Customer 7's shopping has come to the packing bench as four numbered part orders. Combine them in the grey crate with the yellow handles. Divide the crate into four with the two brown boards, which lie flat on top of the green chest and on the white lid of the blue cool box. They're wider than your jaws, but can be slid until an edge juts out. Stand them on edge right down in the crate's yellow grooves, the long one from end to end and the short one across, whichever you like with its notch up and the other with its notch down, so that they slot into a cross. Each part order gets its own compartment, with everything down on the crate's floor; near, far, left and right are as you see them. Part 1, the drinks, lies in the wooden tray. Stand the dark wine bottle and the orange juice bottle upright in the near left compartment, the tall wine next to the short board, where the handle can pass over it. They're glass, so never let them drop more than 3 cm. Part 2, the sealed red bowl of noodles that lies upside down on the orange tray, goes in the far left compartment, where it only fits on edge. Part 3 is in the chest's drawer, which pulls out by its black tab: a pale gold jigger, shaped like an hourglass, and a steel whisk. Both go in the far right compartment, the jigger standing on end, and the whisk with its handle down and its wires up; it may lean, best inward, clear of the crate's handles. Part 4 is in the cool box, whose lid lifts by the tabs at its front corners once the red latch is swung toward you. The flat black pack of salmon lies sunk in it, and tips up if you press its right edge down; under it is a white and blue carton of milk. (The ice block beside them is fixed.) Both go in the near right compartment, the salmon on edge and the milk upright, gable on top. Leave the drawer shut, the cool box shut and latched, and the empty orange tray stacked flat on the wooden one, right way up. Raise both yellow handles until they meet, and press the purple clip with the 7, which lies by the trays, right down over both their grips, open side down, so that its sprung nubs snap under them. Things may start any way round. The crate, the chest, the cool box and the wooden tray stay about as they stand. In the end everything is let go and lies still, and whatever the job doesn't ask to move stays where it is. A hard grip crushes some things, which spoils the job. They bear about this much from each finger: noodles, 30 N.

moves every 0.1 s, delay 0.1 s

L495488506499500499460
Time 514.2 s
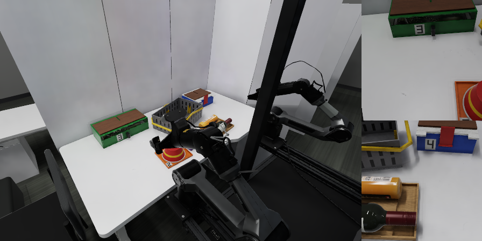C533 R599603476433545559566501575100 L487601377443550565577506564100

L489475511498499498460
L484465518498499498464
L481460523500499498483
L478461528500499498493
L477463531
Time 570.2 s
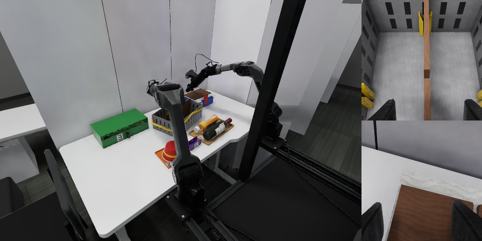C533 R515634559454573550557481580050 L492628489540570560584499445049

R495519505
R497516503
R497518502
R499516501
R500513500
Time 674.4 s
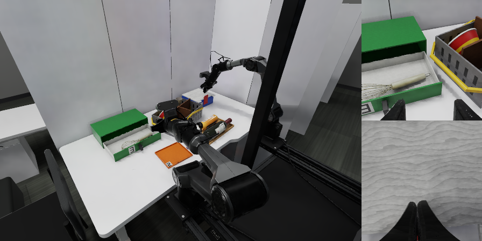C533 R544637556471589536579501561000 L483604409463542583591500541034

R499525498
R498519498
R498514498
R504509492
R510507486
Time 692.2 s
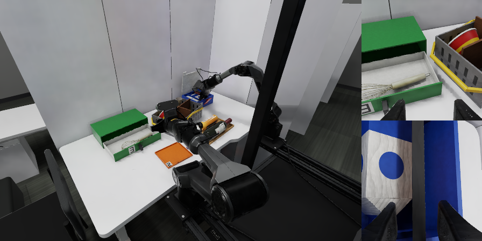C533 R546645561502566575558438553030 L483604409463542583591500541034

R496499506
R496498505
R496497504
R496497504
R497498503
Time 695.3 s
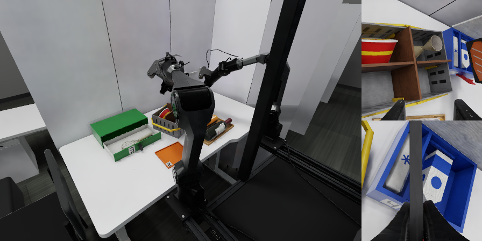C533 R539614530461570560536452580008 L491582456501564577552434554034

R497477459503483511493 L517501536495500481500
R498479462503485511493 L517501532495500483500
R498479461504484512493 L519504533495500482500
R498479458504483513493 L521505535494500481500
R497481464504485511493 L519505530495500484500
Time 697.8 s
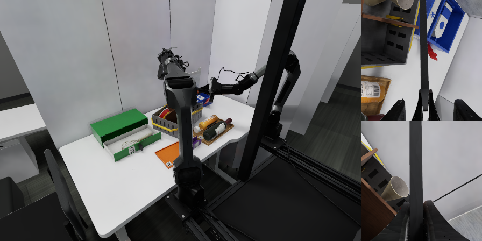C533 R529608499413523544515427567008 L504587483531567567516427566034

R500496500
R500497500
hold
hold
hold
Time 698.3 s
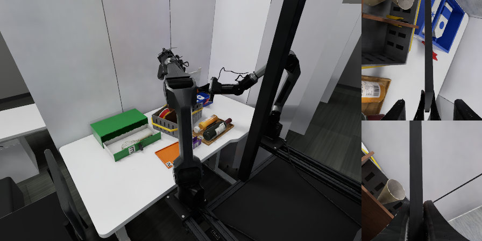C533 R529607499413521545517427566008 L504587483531567567516427566034

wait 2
L504508509
L508515517500500501500
L510519521
L505513516
L502510514
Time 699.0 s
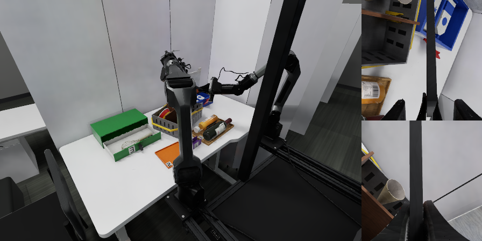C533 R529607499413521545517427566008 L508592487533568566517427567034

L500507513
L500507513
L500508512
L499507510
L499505509
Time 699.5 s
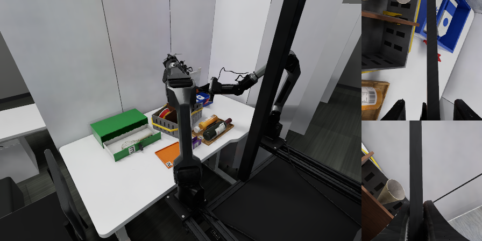C533 R529607499413521545517427566008 L510596491532568566517427567034

L499504509
L499504509
L498504508
L497502506
L496500504
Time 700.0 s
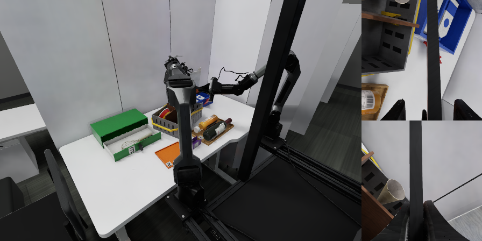C533 R529607499413521545517427566008 L511598493532568566517427567034

L496498503
L496498503
L496499503
L497499502
L498500501
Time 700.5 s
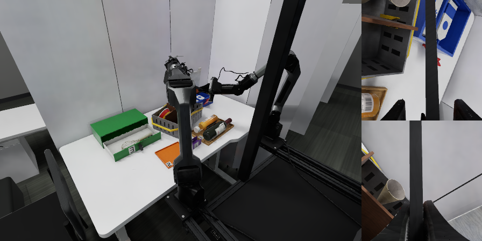C533 R529607499413521545517427566008 L510598494531568567517427566034

hold
hold
L500500500499500501465
L500500499499500500465
L500500499499500500479
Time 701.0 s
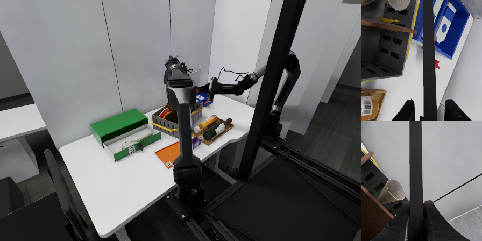C533 R529607499413521545517427566008 L510598494530568567517427566014

L501501499499501500493
L501501499499501500493
L501501499499501500493
hold
hold
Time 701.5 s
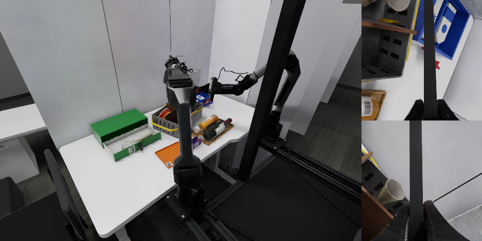C533 R529607499413521545517427566008 L510598495530568567517427566008

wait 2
R500500500500500499540
R500500499500500499540
R500500500500500500533
R500500500500500500513 L498496502
L498496502
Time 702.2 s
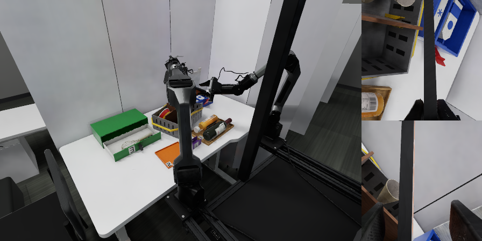C533 R528607499413521545517427566048 L511599493531570565517429568008

L498496502
L498496502
L498496502
L499497501
L499497501
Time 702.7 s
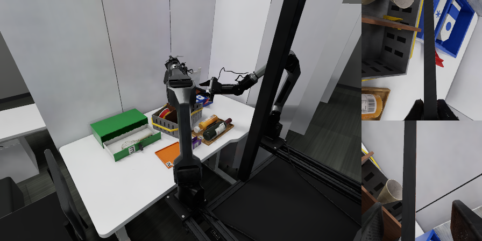C533 R528607499413521545517427566049 L510599494531569565517428567008

R510499495 L489488495504500504493
R519496491 L479479490507501508493
R527495487 L471472485509502511493
R522497488 L473476488507501510493
R517502497496502497500 L474478485506502510493
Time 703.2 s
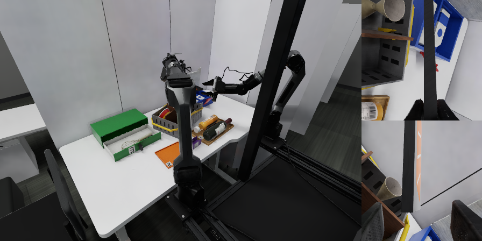C533 R534605497413519545518427566049 L505592492527566570524425562008

R513504506492504497500 L474478482506502512493
R513506512490506496500 L473475478506503514493
R510504510492505498500 L479482483504502510493
R504503516491506499500 L479483481504503510493
R500504522489508499500 L479483478504503512493
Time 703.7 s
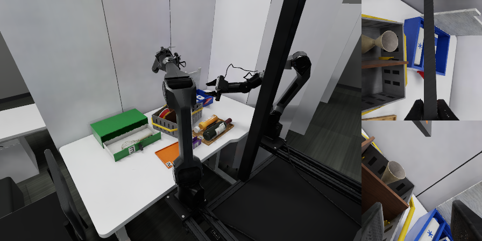C533 R539606499416526548519432571049 L495582486519562576538424553008

R498505526487509499500 L477481474504503514493
R498511529485510498500 L477477472505503515493
R499514531484510498500 L477476470505503516493
R499514528485509498500 L479480472504503515493
R500514532484511498500 L480479473504504517493
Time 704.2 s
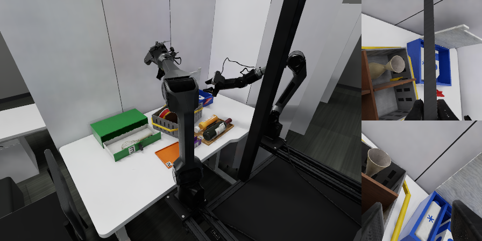C533 R538607510423535553530445578049 L486571477510558581554428544008

R500516536483512498500 L481478472504505519493
R501514527487509498500 L488485479502504514493
R503515529486510499500 L494485488503506515493
R505516533484511499500 L499483496503508516493
R504513527487509500500 L500488498502507513493
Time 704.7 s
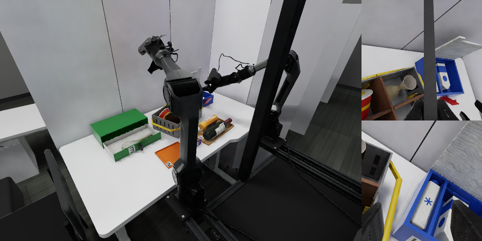C533 R538611523431546556541460582049 L480562469503553585572440535008

R506513528487510501500 L507485510504509512493
R507512532487511501500 L514485522504512513493
R506510528490509500500 L514489522503510510493
R508513525489509500500 L521494526503511509493
R510516523487509500500 L524498529502512508493
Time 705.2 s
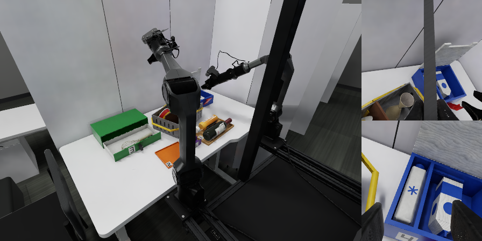C533 R540615535439553558554474580049 L482555475505547588585452521008

R511518523485509500500 L526497532503513509493
R512518524485510500500 L528498533504513509493
R512517524486510500500 L532500532504513509493
R513516525486510501500 L534500532504513508493
R514515525487510501500 L536501531504513508493
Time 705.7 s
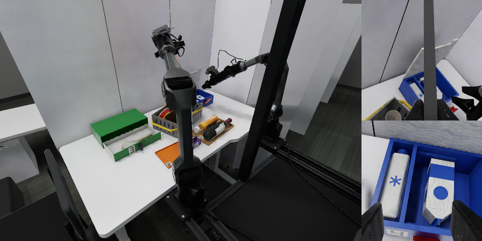C533 R543620545446563556565490575049 L493553488514542589593463503008

R516515524488510500500 L537503530504512508493
R516515524487510501500 L539505528504513509493
R511512515491507501500 L527506519502509506493
R507508507495503499500 L526512517501509507493
R503505501497501499500 L528517518501510509493
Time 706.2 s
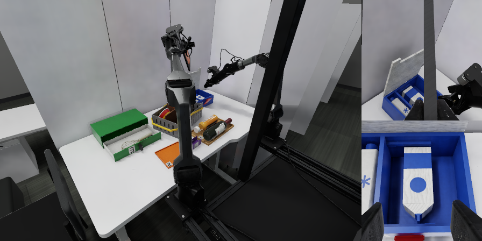C533 R549624555452569554575501566049 L506553499524538589595474485008

R501504499 L533520520501511510493
R501504499 L528531518498511512493
R501504499 L520540514496510513493
R501503500 L513545511494509513493
L506548507493508512493
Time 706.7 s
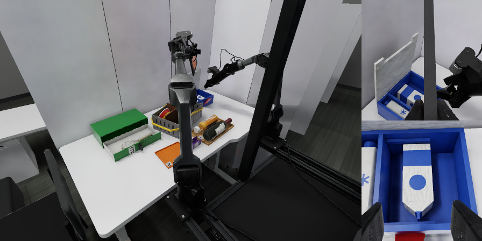C533 R549625555452570553576502565049 L515562506530542586595488472008

L500551504491507512493
L497554502490507512493
L496541501492505508493
L494542497491505507493
L492545494490505508493
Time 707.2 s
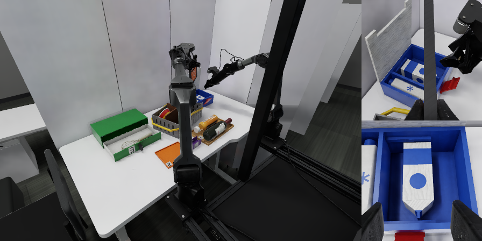C533 R549625554452571552575502566049 L515578507531553579593500463008

L491548493490506509493
L493539493492505507493
L494533492493504506493
L494529492493504504493
L494525492494503504493
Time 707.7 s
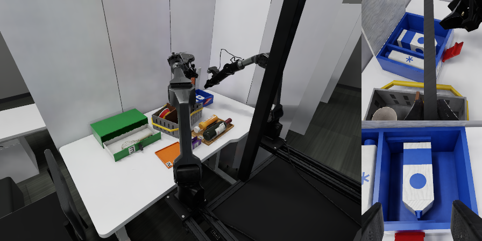C533 R549625554452571552575502566049 L513593504531564571590505456008

L494520493495503503493
L496519493495502502493
L496515494496502502493
L497514494496502501493
L497512495496501501493
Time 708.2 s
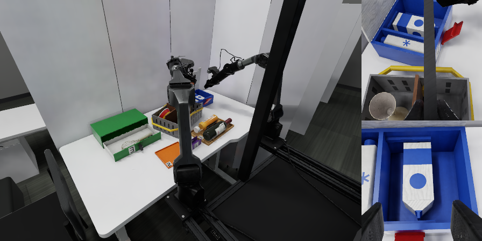C533 R549625554452571552575502566049 L512600503531568567587508452008

L497512494496501501493
L498513494496501501493
L498512495496501501493
L498508496497501500493
L498506496
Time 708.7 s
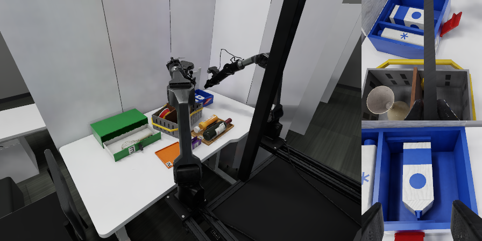C533 R549625555452571552575502566049 L511603502530570565586508450008

L498505496
L499505497497500499493
L500505497497500499493
L500504497
L500503498
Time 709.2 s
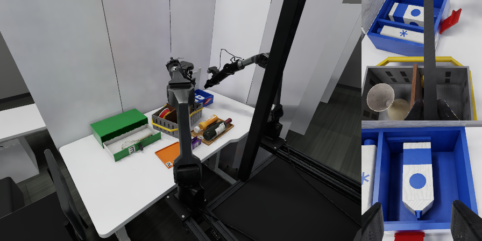C533 R549625555452571552575502566049 L511603501531571564586508449008

L500502499
hold
hold
hold
hold
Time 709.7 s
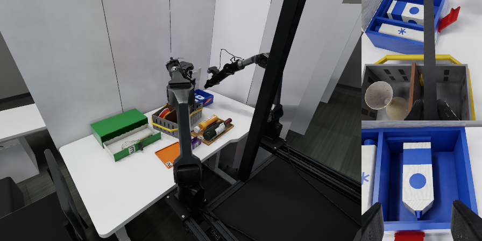C533 R549625555452571552575502566049 L511604501531571563586508449008

L499507500499499499493
L498514500
L497519500499499498493
L496520501500499497493
L496520503500500497493
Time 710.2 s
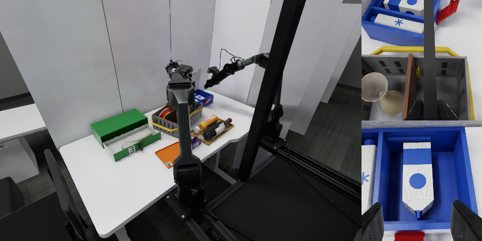C533 R549625555452571552575502566049 L510608500531573561587504450008

L497522505500500497493
L497531506499500496493
L497536507499500496493
L497532506499500496493
L498528506500499497493
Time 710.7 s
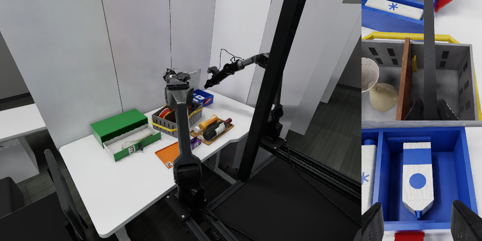C533 R549625555452571552575502566049 L509620500535573558587498450008

L498522505500499497493
L499519505
L498516504500500498493
L498512504
L499509503
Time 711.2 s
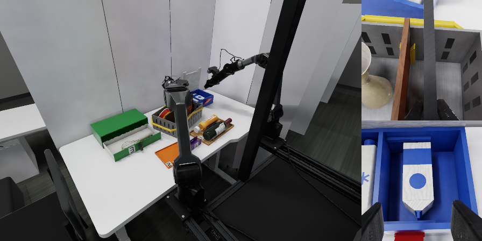C533 R549625555452571552575502566049 L509630501538573557587494451008

L499507503501500499493
L500506504
L499508503501500498493
L499509503
L499507503
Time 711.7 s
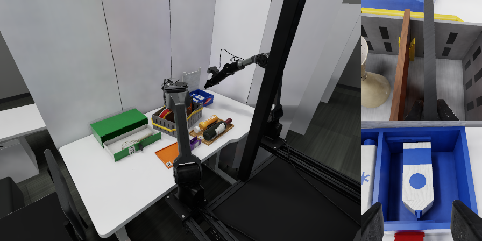C533 R549625555452571552575502566049 L508633502539573556586492450008

L499504502
L500502502
hold
hold
hold
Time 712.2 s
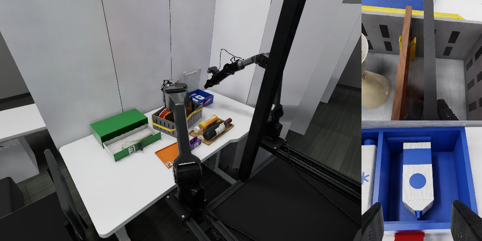C533 R549625555452571552575502566049 L508634502540572557586491450008

hold
hold
hold
hold
R490507505497498498511 L500500500499500500514
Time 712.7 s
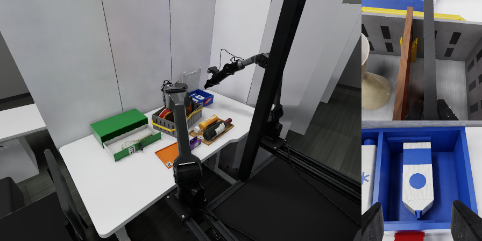C533 R549625555452571552575502566049 L508635502540572557587492451008

R481513510493496496511 L500500500499500500511
R478519513490496493506 L500500500500500500508
R479523513489497492500
R482526512489498491500 L496490493
R484527511490498491500 L491479486
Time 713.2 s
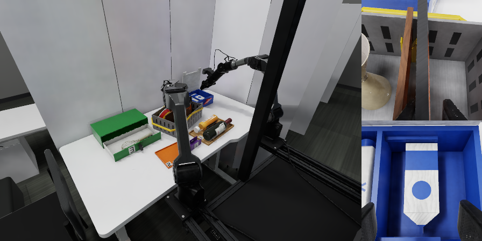C533 R543631561456579543573504568060 L508635502540572557587492451018

R487528510490499490500 L488470480
R490529510491500489500 L486464477499500500500
R492532510492501489500 L492475482
R494532509493502490500 L497488488
R495524506495502493500 L500497492
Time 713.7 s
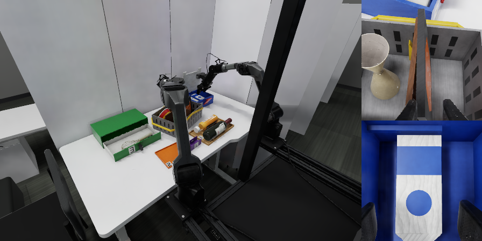C533 R538644566468589533574502567060 L503624498539571559587492452018

R495520504497501496500 L500501494
R494516503 L501500494
R493514503 L501499496
R494509501 L501498497
R494507502
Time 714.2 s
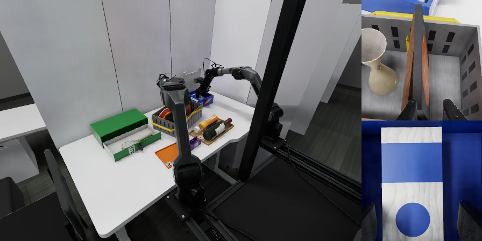C533 R537653569473592529575501566060 L504624496539572558587492451018

R494505502
R493506503
R493506503
R493506503
R493506503
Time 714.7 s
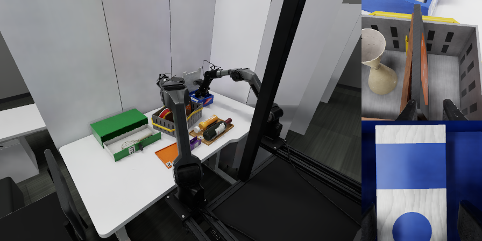C533 R537656569473592529575501566060 L504624496539572558587492451018

R493502502
R494500502
R494497501
R495497501
R495497501
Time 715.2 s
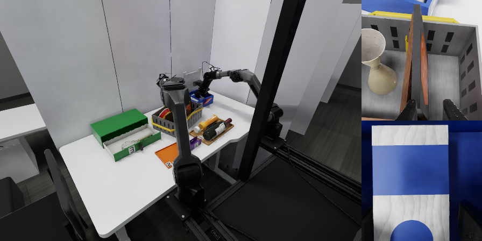C533 R536658570473592529575501566060 L504624496539572558587492451018

R495497501
R496497500
R497498500
hold
hold
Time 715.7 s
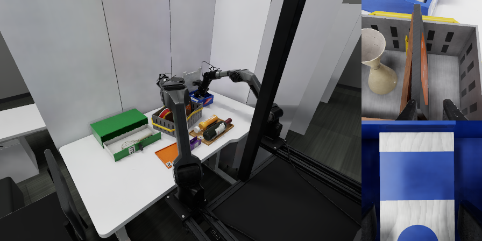C533 R535658570473591530575501566060 L504624496539572558587492451018

hold
hold
R500499500500500500460 L489503499501496506512
R500500500500500500460 L478506497502491512512
R500486500500500500460 L468504496504487517507
R500471500500500500460 L462500497507486520500
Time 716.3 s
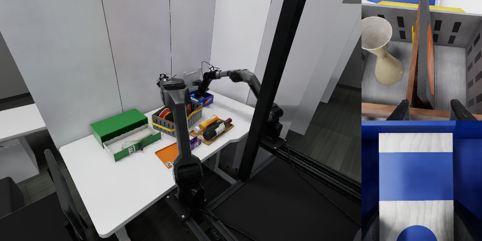C533 R535658570473591530575501566046 L500625494532575558589497455028

R499459497500500501460 L467495498508488518500
R497448496500501502490 L472492499509490517500
R496446495500501503490 L478491499509492514500
R492449486498502506490 L482488499510494514500
R490455476495503509490 L484486499510496513500
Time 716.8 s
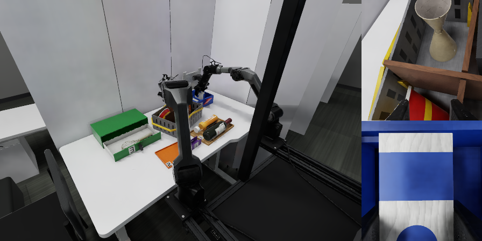C533 R534645569472592529575502566046 L487625491505574567593522469029

R487458469493504511490 L485484499511496514500
R489471476494503508490 L490487501508497510500
R490474473493503509490 L493485501509498509500
R490473469492504510490 L494482500511500510500
R489469463490505511490 L494479498513500511500
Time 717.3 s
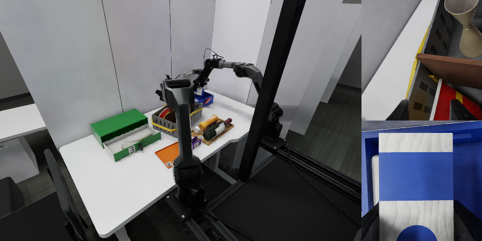C533 R531633560465590524578514561046 L482621489491567573589538476029

R490473473493504509490 L496483501510500509500
R491473471493504510490 L500482500511502509500
R493474467491504510490 L503479499512503509500
R492472461490505512490 L504476497514504510500
R490469459489506513490 L508474496515505510500
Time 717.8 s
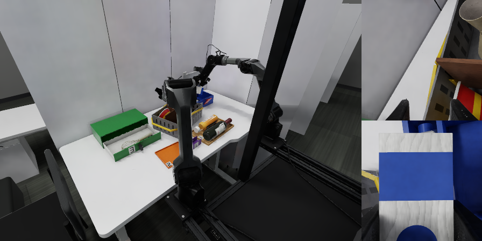C533 R528625548457589516579529553046 L480615486484557581584551480029

R490468458489507514490 L512473495516507509500
R491469460489507513490 L515473495516508508500
R494470460489507513490 L520473494516510507500
R495471459489507513490 L523474493516510506500
R496473460489507512490 L525475492515511505500
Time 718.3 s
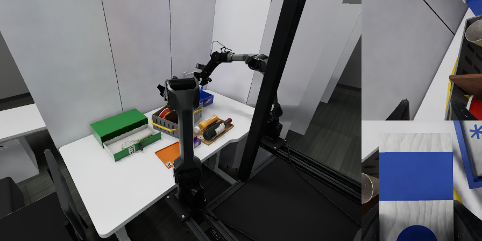C533 R526616531446584508579547540046 L484607483486540591575564484029

R497474460488507512490 L530476490514512504500
R498475459487507512490 L533477487514513503500
R499476462488507511490 L532479488513513503500
R498477462487507511490 L535480485513515502500
R498478461486507511490 L539481482513516501500
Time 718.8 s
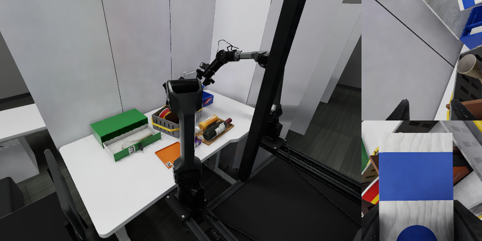C533 R526609515437577500575562523046 L493600477498525597569571483029

R499481466487507510490 L536483483511515500500
R498483467486507509490 L538485480510516499500
R497484468486507509490 L539486478510517498500
R497486470486506509490 L538487477509516498500
R494488474486506508490 L537488477508516498500
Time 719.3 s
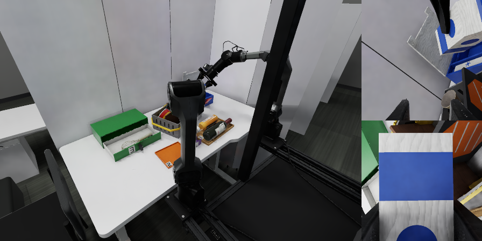C533 R527604502430571493571571503046 L506596469517513598564573479029

R492490478487505507490 L534490478507515498500
R491491482488505506490 L531492480506513497500
R492491485490504505490 L527493482505512497500
R493491488492503505490 L521493486504509497500
R493492488492503504490 L515494491503507498500
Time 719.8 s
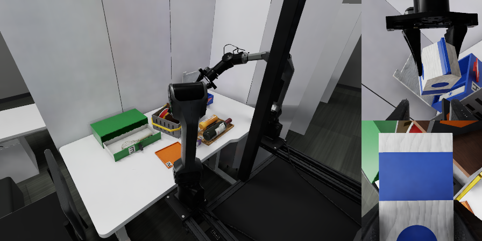C533 R524603494426566487567573488046 L517593461532506594562574474029

R493492488492503504490 L510495496503504498500
R493492488492503504490 L507496498502503499500
R494493489493503504490 L506496499502502499500
R494493490493502504490 L505496499502502499500
R494493490493502504490 L505497499502502499500
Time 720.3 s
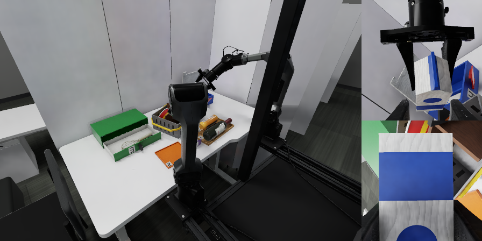C533 R522603490424563484565573479046 L519593460535505593562574473029

R495492491493502504490 L504497500
R496493493495502503490 L503498500
R497493496497501503490
R498493497498501502490
R499494497
